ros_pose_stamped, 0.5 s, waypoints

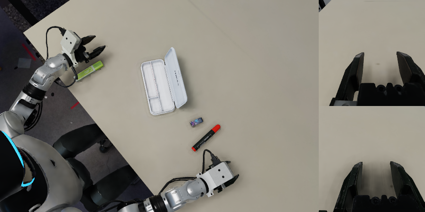R 431 -315 31, 90 -21 -38, -17 -97 15, 43. L 344 312 63, 96 10 -26, 10 -99 0, 50. Camera 258 -165 857, 14 19 -97, 79 -62 -1
right_pose: {position: {x: 0.4315, y: -0.3149, z: 0.0308}, orientation: {x: 0.831, y: -0.028, z: 0.545, w: 0.109}}
right_gripper: {position: 0.0427}
left_pose: {position: {x: 0.3441, y: 0.3119, z: 0.0628}, orientation: {x: -0.793, y: -0.040, z: -0.608, w: 0.031}}
left_gripper: {position: 0.0504}

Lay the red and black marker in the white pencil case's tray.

right_pose: {position: {x: 0.4378, y: -0.2020, z: 0.0595}, orientation: {x: 0.914, y: 0.029, z: 0.404, w: 0.027}}
right_gripper: {position: 0.0419}
left_pose: {position: {x: 0.2541, y: 0.2895, z: 0.0609}, orientation: {x: -0.936, y: 0.007, z: -0.350, w: -0.037}}
left_gripper: {position: 0.0494}
